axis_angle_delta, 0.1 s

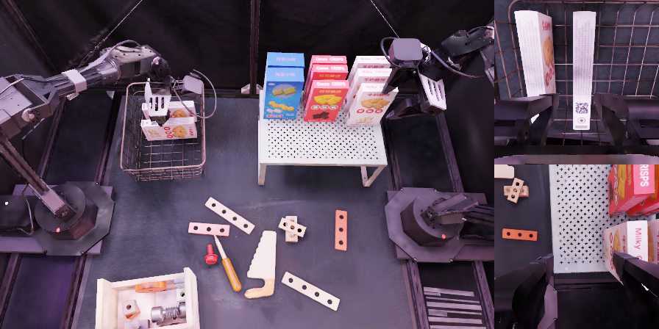R 170 -290 331, 0 48 -88, 100 1 1, 56. L 278 250 110, 0 1 -100, -100 -10 0, 38. Camera -293 8 957, 44 0 -90, 2 -100 1

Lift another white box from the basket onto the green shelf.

right position: -0.9 0.0 0.0; rotation: 0.99 0.08 -0.10 3.2; gripper: 5.7
left position: -0.2 0.3 -1.3; rotation: 0.57 0.82 -0.03 0.5; gripper: 4.0
